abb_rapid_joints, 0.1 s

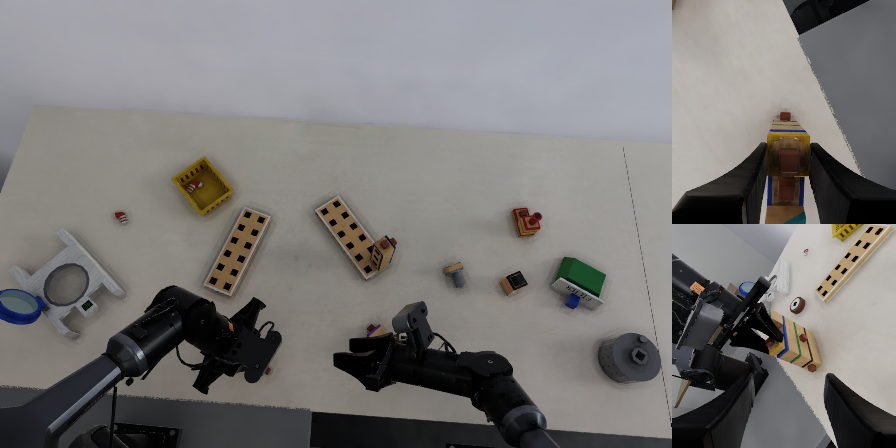R joints 19 74 -22 -84 -55 101, 179 -57 176, 16 91 -38, 50 -41 -76, 55. L joints -31 83 -47 -19 58 96, 169 118 120, -12 -23 -96, -88 47 0, 30. Camera 71 -36 966, 39 2 -92, 6 -100 0
T_ROB_R: MoveAbsJ [19.3,74.3,-21.6,-84.2,-55.4,101.1], vmax, fine, tool0;
T_ROB_R: g_MoveTo 55.1;
T_ROB_L: MoveAbsJ [-31.2,83.2,-46.7,-18.9,57.6,96.0], vmax, fine, tool0;
T_ROB_L: g_MoveTo 30.3;

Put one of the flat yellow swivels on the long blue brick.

T_ROB_R: g_MoveTo 55.8;
T_ROB_L: MoveAbsJ [-31.4,84.2,-45.3,-18.2,57.0,95.9], vmax, fine, tool0;
T_ROB_L: g_MoveTo 0.0;
